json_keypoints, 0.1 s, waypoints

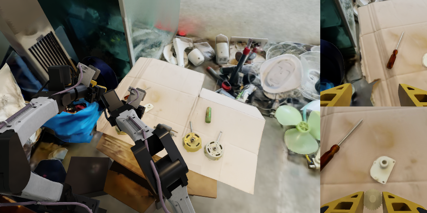R 427 84 84, 72 -13 -68, -20 -98 -3, 17. L 437 251 174, 76 -28 -59, -35 -94 -1, 47. Camera 10 -113 811, 52 12 -85, 23 -97 0
{"right": {"points": [340.9, 98.8, 165.8, 431.1, 101.8, 84.5, 423.5, 65.4, 83.3]}, "left": {"points": [345.2, 284.1, 243.8, 424.9, 219.2, 173.3, 448.3, 282.3, 173.7]}}

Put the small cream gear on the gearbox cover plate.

{"right": {"points": [344.2, 93.5, 142.1, 433.0, 89.8, 59.8, 426.0, 58.9, 59.8]}, "left": {"points": [344.7, 284.1, 243.1, 424.7, 219.3, 173.0, 448.3, 282.1, 173.9]}}
